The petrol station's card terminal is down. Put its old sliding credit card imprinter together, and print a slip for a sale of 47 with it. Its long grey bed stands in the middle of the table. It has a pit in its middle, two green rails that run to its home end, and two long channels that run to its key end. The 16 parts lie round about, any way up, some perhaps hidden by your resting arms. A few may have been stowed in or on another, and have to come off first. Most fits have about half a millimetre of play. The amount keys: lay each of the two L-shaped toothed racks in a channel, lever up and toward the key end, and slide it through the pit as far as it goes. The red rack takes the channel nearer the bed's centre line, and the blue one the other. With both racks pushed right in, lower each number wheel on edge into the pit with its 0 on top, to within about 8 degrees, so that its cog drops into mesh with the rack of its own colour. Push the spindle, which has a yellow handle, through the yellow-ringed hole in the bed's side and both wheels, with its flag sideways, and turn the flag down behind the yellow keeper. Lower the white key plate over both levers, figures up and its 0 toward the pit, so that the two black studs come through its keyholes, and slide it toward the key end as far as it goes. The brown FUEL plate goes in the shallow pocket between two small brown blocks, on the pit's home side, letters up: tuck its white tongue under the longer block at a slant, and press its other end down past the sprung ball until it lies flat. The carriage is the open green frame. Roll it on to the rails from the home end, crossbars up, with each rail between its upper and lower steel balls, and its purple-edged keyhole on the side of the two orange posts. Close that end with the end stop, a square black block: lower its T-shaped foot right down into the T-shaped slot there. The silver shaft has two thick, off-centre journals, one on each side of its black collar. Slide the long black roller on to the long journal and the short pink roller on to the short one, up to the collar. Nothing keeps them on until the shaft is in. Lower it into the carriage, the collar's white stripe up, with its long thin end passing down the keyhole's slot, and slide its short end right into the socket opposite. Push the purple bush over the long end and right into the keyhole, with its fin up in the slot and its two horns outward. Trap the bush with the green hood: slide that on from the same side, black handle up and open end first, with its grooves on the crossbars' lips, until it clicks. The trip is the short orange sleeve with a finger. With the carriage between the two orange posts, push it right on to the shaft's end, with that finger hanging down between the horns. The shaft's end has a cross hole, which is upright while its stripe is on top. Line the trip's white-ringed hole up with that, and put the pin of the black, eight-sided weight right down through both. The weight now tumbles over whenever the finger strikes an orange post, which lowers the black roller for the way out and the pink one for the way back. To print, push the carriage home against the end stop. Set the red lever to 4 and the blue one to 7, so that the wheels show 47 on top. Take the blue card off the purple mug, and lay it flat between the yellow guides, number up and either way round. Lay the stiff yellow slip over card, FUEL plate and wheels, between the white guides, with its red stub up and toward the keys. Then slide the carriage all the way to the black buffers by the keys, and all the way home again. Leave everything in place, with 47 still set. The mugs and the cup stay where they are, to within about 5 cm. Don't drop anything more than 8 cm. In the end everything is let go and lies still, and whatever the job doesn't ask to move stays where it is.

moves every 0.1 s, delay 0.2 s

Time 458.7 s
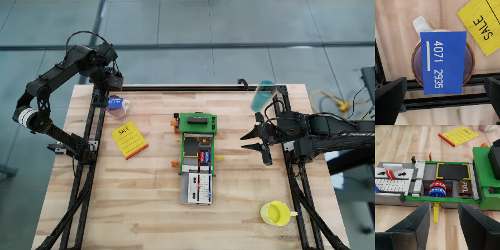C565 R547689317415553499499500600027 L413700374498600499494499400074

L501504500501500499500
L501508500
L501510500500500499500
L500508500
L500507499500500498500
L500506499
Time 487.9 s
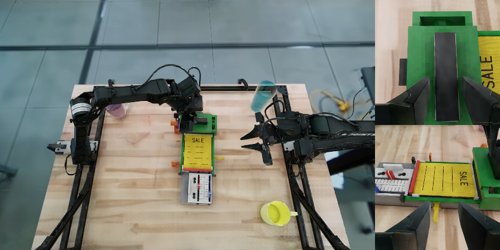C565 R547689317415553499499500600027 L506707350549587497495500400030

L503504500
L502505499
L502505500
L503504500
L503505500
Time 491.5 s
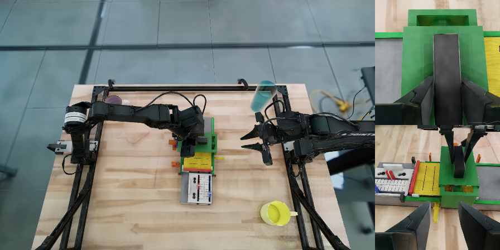C565 R547689317415553499499500600027 L507710326549587498495500400023

L499499485
L499499485
L499500486
L500500488
L500500489
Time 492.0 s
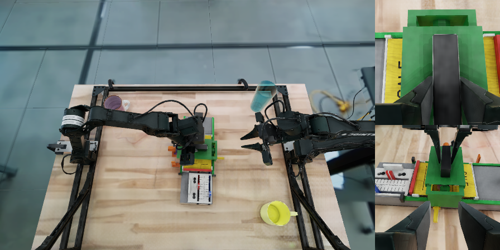C565 R547689317415553499499500600027 L507710318549587498495500400023

L500499490
L499499491
L499500491
L499500492
L500499492
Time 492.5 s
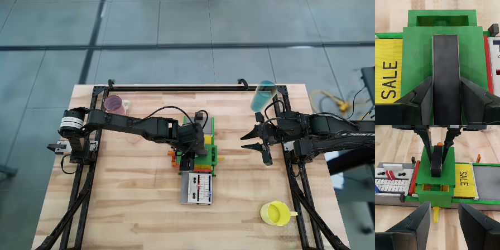C565 R547689317415553499499500600027 L507710314550587499496501400023

L500500492
L500500493
L500499494
L500500495
L500500495
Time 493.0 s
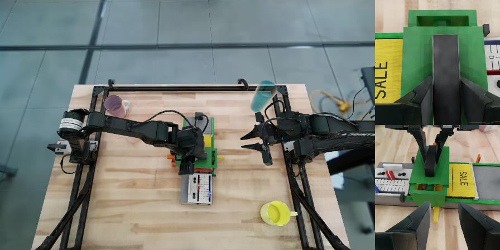C565 R547689317415553499499500600027 L507710310550587498495501400023

L500499495
L500499495
L500499495
L500499494
L500499494
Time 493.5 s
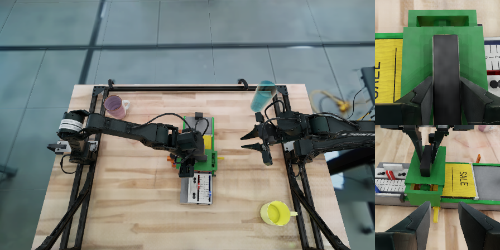C565 R547689317415553499499500600027 L507710308550587498495501400023

L500499495
L500499496
L500499498
hold
hold
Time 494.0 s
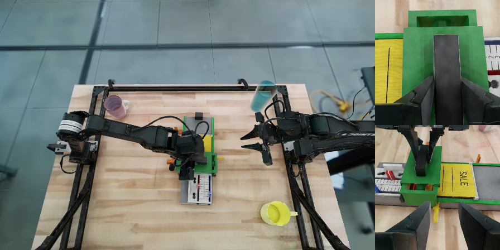C565 R547689317415553499499500600027 L506710306550587498495501400023

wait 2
L500500498
L499500495
L499500495
L500500495
L500500496
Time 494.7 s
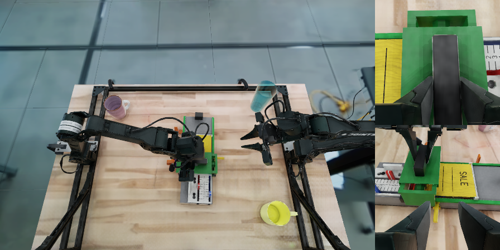C565 R547689317415553499499500600027 L506710305550587498495501400023

L500499496
hold
hold
hold
hold
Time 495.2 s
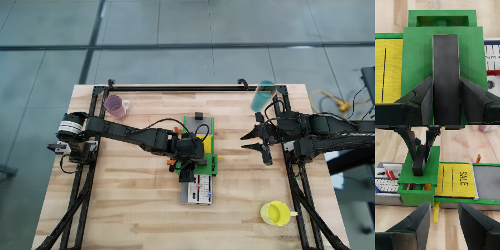C565 R547689317415553499499500600027 L506710304550587499496502400023

L500500505
L500500511
L501500515
L501500517
L501500518
L501500517
L501500516
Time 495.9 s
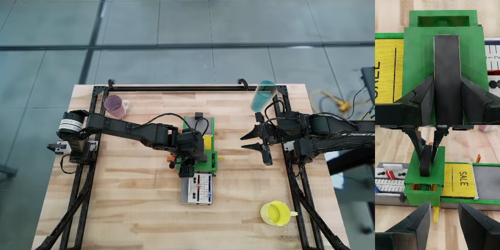C565 R547689317415553499499500600027 L507710310550587498495500400023

L501500514
L501500514
L500501515
L501500516
L501500517
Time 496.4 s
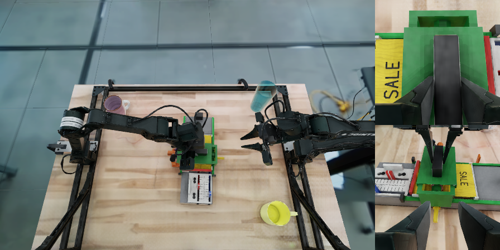C565 R547689317415553499499500600027 L507710317550587498495500400023

L501500517
L501500517
L501500516
L500500514
L501500514
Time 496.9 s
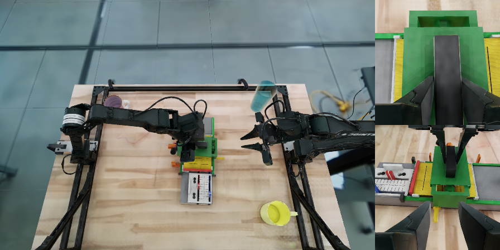C565 R547689317415553499499500600027 L508710324550587498495500400023

L501500515
L501500517
L500500517
L500501517
L501500517
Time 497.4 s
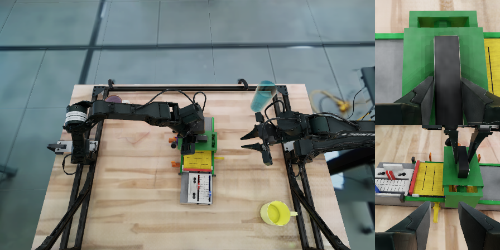C565 R547689317415553499499500600027 L508710331550587497495500400023

L501500516
L501500514
L501500513
L500500512
L500500511
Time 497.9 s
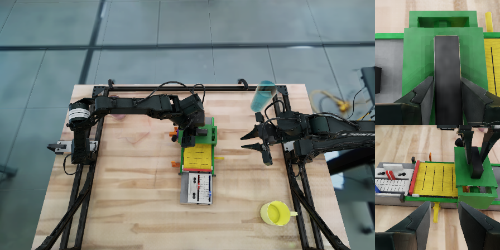C565 R547689317415553499499500600027 L508710338550587497495500400023

L500501511
L500500510
L500499509
L500500509
L500500509
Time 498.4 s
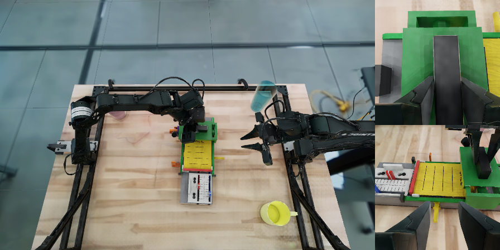C565 R547689317415553499499500600027 L508710342550587496495499400023

L500500508
L500500508
L500500507
L500500507
L500500507
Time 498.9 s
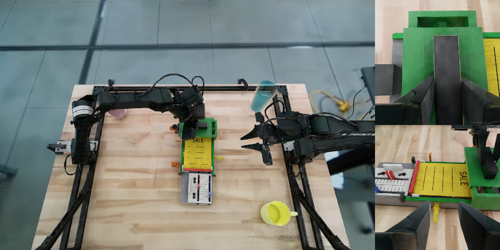C565 R547689317415553499499500600027 L509710345550587497495499400023

L500500506
L500500506
L500501507
L500500507
L500500508
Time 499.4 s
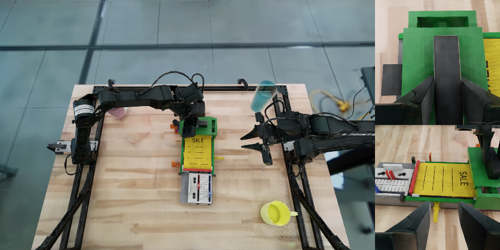C565 R547689317415553499499500600027 L509710347550587497495499400023

L500500505
L499500503
hold
hold
hold
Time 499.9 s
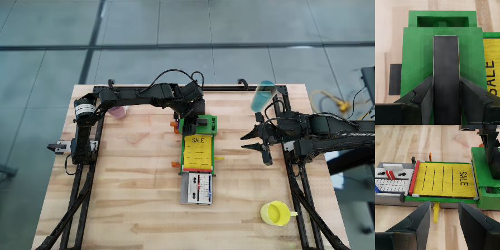C565 R547689317415553499499500600027 L509710349550587497495499400023

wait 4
L501500502
L501500504
L501500505
L500499506
L500499505
L500500503
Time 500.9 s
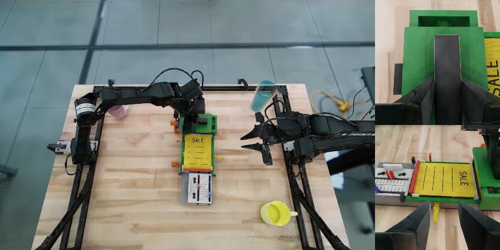C565 R547689317415553499499500600027 L509710350550587497495499400023

hold
hold
hold
hold
hold
hold
L500500500
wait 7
L500500500500500500508
L500500500500500500508
L500499500500500500505
hold
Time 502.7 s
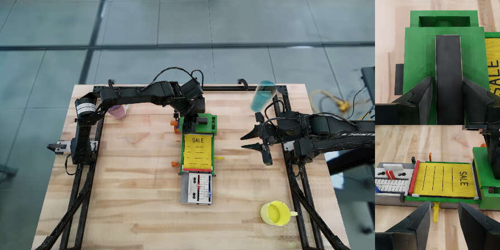C565 R547689317415553499499500600027 L509710351550587497495499400030

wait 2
L494490500
L489481501
L489482500500500500540
L492487500500500499540
L496494499500501500538
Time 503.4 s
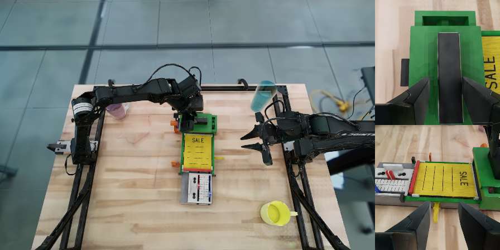C565 R547689317415553499499500600027 L506705351549587497496499400042

L499498499500501500519
L500500499500500500508
hold
hold
hold
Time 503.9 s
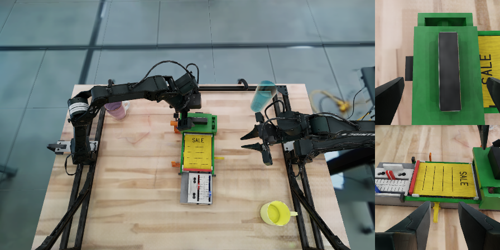C565 R547689317415553499499500600027 L505703352550587497495500400080

hold
L499499498
L496494495
L491487490501500497500
L486482486501500495500
L482478481501499495500
L477475478501499494500
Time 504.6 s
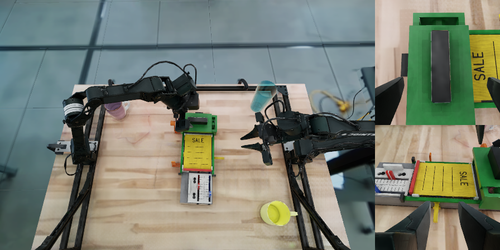C565 R547689317415553499499500600027 L502699348553585498495501400080

L472475476501499493500
L468476475501499491500
L464479474501498491500
L461483473501498491500
L460488475500499491500
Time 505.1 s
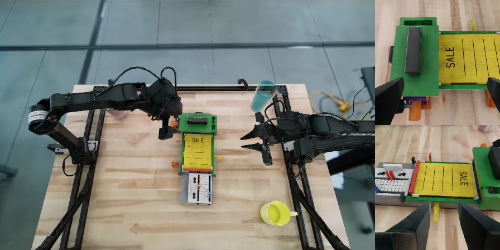C565 R547689317415553499499500600026 L487686335563577500497503400080

L460492477500499490500
L461497478499499490500
L463501480499499490500
L466505484499499490500
L470508487498499491500
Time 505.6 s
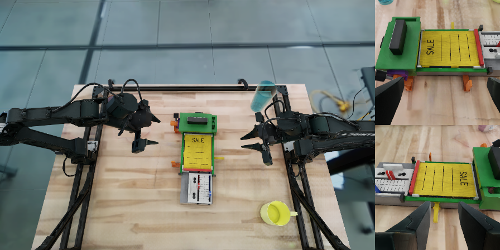C565 R547689317415553499499500600026 L467683324575566502500503400080

L475510489498500492500
L480510491498500493500
L485509493499500495500
L489507495499500496500
L494504497
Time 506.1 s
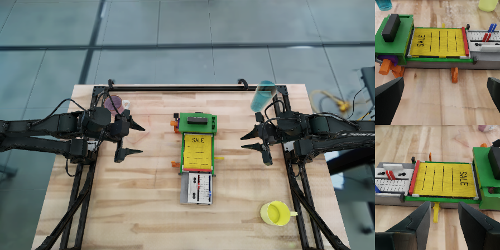C565 R547689317415553499499500600026 L456687318583556501501500400080

L498501500
hold
hold
hold
hold
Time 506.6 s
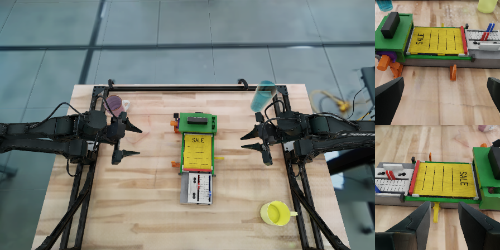C565 R547689317415553499499500600026 L454688318584554501501500400080

hold
hold
hold
hold
hold
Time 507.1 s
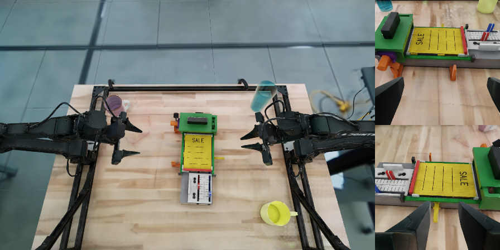C565 R547689317415553499499500600026 L454688318584554501501500400080

hold
hold
hold
hold
hold
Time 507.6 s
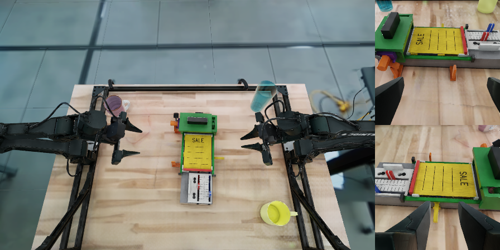C565 R547689317415553499499500600026 L454688318584554501501500400080

done
